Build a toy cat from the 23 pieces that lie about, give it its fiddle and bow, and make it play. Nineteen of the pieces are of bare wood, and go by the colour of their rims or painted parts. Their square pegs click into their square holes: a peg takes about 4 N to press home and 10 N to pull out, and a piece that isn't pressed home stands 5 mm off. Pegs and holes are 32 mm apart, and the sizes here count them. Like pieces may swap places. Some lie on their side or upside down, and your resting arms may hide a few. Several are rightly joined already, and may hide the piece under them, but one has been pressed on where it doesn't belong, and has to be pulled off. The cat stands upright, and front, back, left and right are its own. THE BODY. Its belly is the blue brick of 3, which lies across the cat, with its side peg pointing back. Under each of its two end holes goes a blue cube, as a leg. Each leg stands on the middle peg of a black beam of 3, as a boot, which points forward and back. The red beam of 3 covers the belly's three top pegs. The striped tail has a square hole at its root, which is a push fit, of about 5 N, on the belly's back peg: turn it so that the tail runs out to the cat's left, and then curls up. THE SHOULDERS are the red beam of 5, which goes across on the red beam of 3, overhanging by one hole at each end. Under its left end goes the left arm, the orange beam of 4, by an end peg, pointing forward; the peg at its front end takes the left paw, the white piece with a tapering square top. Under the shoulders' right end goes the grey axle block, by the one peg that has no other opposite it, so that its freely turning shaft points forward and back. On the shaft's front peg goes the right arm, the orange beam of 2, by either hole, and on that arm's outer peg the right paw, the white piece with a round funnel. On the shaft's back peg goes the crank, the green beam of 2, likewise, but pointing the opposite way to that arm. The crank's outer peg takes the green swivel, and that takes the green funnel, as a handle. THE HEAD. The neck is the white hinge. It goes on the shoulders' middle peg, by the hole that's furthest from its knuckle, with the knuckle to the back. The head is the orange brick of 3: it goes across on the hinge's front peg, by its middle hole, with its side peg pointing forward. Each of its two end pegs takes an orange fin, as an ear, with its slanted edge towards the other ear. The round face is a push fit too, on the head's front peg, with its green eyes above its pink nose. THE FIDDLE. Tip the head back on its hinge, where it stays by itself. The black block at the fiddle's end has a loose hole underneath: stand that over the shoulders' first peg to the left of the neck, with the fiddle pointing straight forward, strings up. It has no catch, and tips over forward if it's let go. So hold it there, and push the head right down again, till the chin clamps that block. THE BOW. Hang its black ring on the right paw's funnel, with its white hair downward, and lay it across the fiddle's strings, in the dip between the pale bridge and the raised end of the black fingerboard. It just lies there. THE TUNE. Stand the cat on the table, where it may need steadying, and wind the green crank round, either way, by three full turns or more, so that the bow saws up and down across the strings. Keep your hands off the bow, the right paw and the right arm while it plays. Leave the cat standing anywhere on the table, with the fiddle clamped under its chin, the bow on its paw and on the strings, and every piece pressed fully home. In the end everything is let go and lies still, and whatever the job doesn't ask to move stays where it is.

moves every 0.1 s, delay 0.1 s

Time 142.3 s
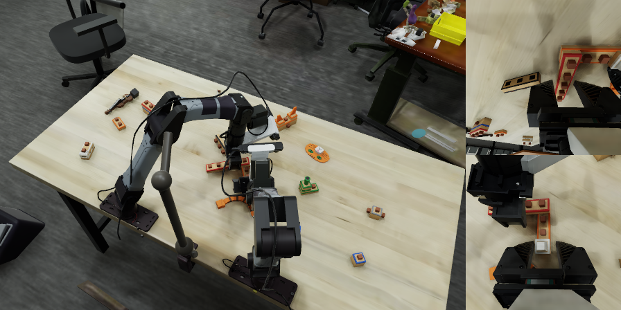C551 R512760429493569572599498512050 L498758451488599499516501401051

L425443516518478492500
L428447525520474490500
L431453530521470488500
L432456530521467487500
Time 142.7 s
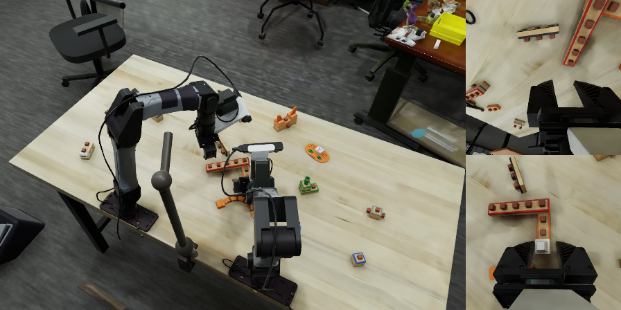C551 R512760429493569572599498512050 L475742454493599511535513407051

L432456528521464485500
L432456525521462483500
L434458519519462481500
L437460514518462480500
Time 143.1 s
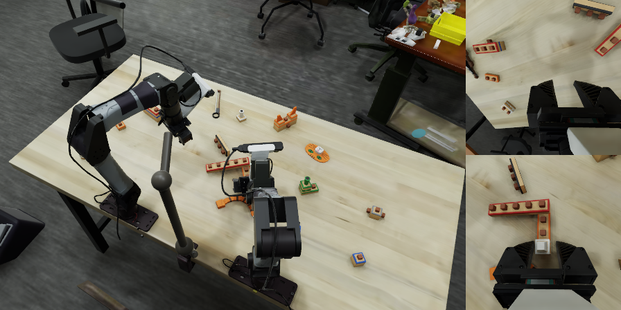C551 R512760429493569572599498512050 L451730463499596528568521430051

L445466507515465480500
L454470502512468480500
L465476499509473480500
L473480498508477481500
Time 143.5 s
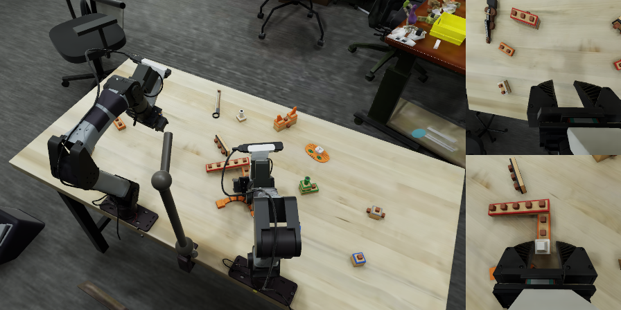C551 R512760429493569572599498512050 L430719466501591542593515465051

L482485497506482484500
L488487497505486486500
L496489499504492490500
L501491500504496493500
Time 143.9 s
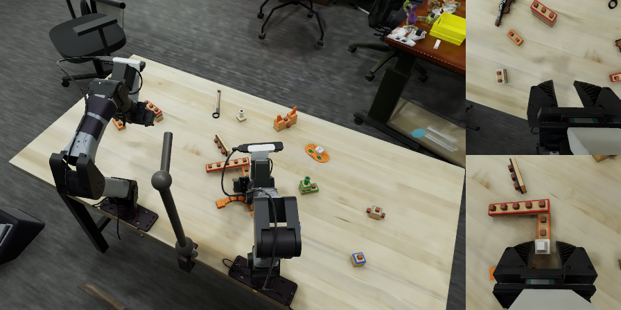C551 R512760429493569572599498512050 L421716465503589546599504486051

R501492495 L504491500504499495500
R501484491 L503491500504499496500
R499474488497495496500 L503491501504499497500
R496470488493489491500 L502491501505499497500
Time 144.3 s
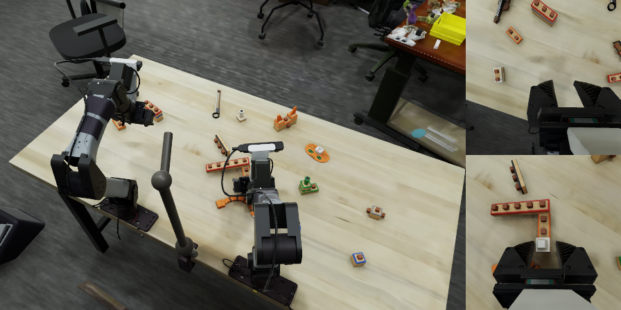C551 R512755428493568573599497512050 L421716465505589545599501487051

R489481495488480483500 L502491501505499497500
R483496499483472478500 L501491501505499497500
R478511500479466475500 L502491501504499497500
R478518500478464473500 L502491501504499497500
